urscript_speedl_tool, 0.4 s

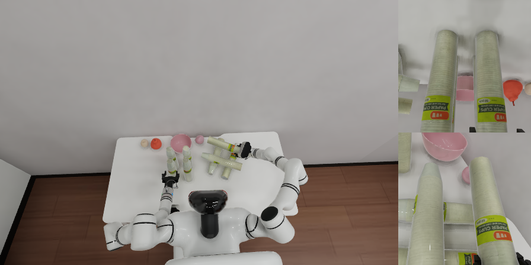R 230 1281 650, -41 76 50, 37 -36 86, 49. L -182 1197 460, -1 47 88, -100 0 -1, 59. Camera 1406, -1 85 52, 100 2 0

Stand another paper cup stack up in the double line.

speedl(in_tool([0.021, 0.011, -0.029, 0.01, 0.00, 0.01]), a=5) # right
rq_move(74) # right
speedl(in_tool([0.001, 0.003, -0.016, 0.00, 0.00, 0.00]), a=5) # left
rq_move(0) # left
